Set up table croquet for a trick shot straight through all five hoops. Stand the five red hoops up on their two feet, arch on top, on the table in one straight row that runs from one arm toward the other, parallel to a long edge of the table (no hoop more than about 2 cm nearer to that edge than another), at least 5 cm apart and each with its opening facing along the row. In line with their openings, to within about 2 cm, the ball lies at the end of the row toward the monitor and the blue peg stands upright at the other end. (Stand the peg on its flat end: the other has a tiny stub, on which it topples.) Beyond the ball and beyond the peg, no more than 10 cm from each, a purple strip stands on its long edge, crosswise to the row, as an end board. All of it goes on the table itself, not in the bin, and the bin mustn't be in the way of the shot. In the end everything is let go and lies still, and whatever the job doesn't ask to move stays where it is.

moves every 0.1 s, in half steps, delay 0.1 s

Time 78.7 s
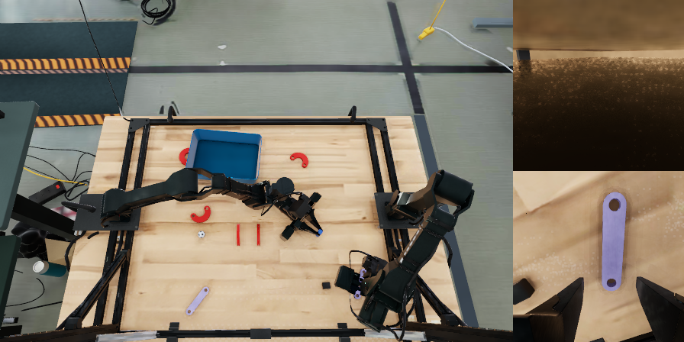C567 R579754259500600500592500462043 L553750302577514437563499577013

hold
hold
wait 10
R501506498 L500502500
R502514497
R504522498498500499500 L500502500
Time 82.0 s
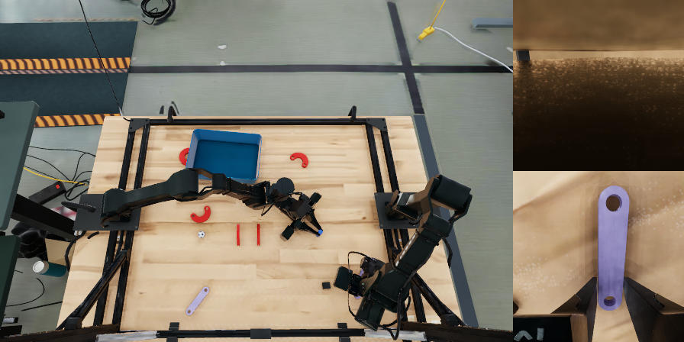C567 R580759259501600499592499461021 L553751302577513437563499577013

R500488500
R502490501
R500490500
R500494500
R500494500
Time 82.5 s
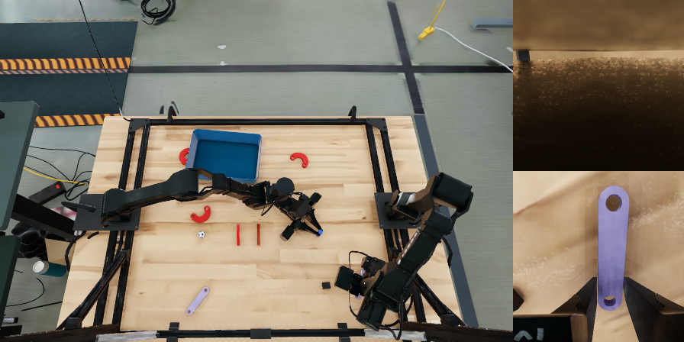C567 R580757259501600499592499461021 L553751302577513437563499577013

R500492500
R500490500
R501490498
R500490500
R500490500
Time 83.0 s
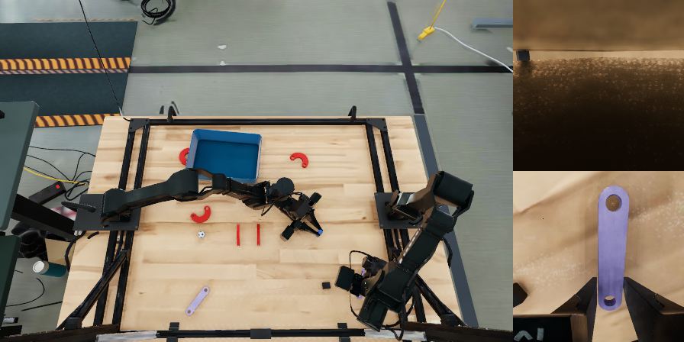C567 R580755259501600499592499461021 L553751302577513437563499577013

R500492500
R500496500
hold
hold
hold
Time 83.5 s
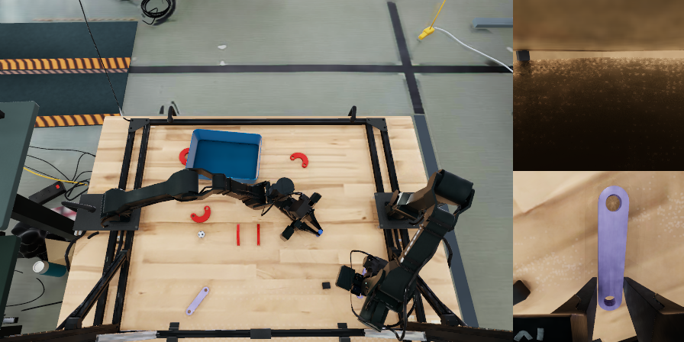C567 R580753259501600499592499461021 L553751302577513437563499577013

L500500500500500500520
L500500500500500500520
L500500500500500500516
hold
hold
hold
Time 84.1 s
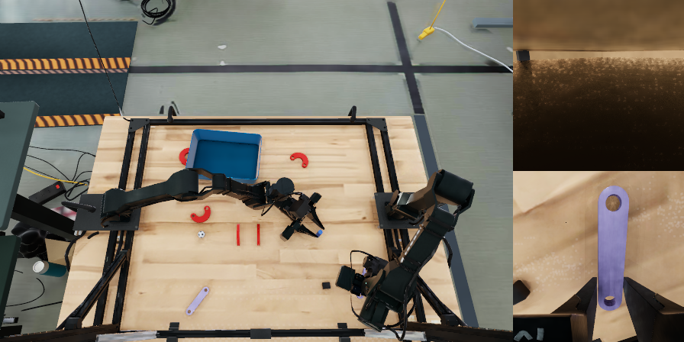C567 R580753259501600499592499461021 L553751302577513437563499577031

hold
R498488499502498501490 L496498502
R497476501 L491498506
R486476496501486506490 L489496510
R477484495502476508490 L489494510
R475490494504474509490 L490496508
R473492495504474509490 L488492509
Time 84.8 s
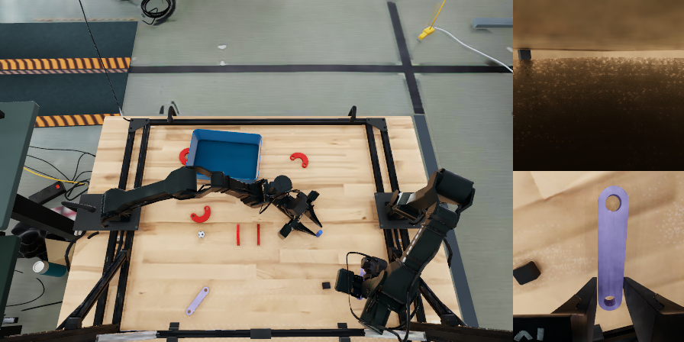C567 R577749258497600500596503471021 L551750304577514438563499578031

R471492494505472510490 L484492511
R475492494504474509490 L485492512
R474494496504474509490 L485488502506502494500
R473494495505470510490 L480484497510502492500
R477494495505474508490 L483484497510500492500
